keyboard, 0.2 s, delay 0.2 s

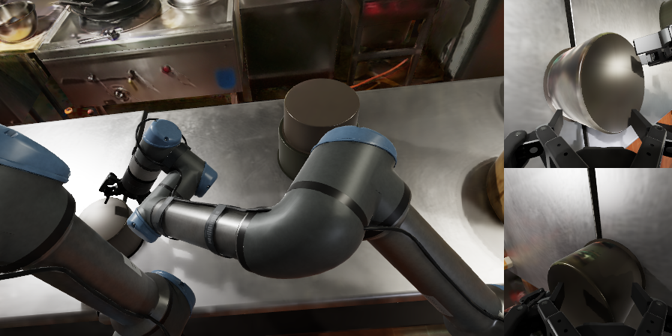R -439 730 470, -62 77 -12, 78 61 -10, 88. L -529 729 389, 60 78 20, 80 -59 -9, 88. Camera 827, -8 78 62, 99 10 0

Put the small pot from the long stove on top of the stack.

R> a2 s1 L> d2
